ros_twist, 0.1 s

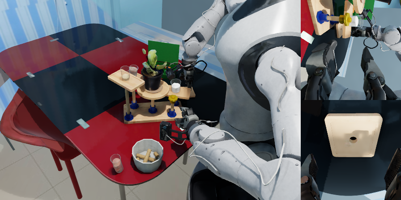R 184 -337 54, 0 0 -100, 19 -98 0, 105. L 232 49 191, 31 -91 -29, 5 -29 95, 35. Camera 308 780 851, 5 -77 -63, -100 -7 0

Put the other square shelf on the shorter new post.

right_twist: {linear: {x: -0.001, y: 0.006, z: 0.013}, angular: {x: 0.00, y: 0.00, z: 0.00}}
right_gripper: {position: 0.106}
left_twist: {linear: {x: 0.000, y: 0.000, z: 0.000}, angular: {x: 0.00, y: 0.00, z: 0.00}}
left_gripper: {position: 0.034}
